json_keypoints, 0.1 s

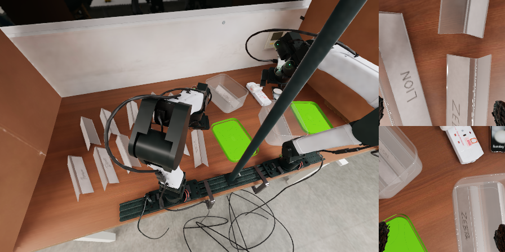R 275 -266 239, 45 -20 -87, -43 -90 -1, 90. L 254 108 91, 28 2 -96, -20 -98 -8, 90. Camera -168 234 667, 59 -16 -79, -26 -96 0
{"right": {"points": [221.3, -241.7, 343.9, 298.5, -216.4, 240.0, 251.5, -315.3, 238.7]}, "left": {"points": [220.6, 105.7, 206.1, 242.6, 54.3, 86.6, 264.7, 161.3, 94.9]}}

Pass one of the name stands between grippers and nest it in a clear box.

{"right": {"points": [196.0, -217.1, 355.4, 280.2, -201.4, 255.1, 227.2, -297.3, 255.4]}, "left": {"points": [235.8, 89.4, 208.6, 247.2, 35.0, 88.9, 268.7, 142.4, 92.4]}}
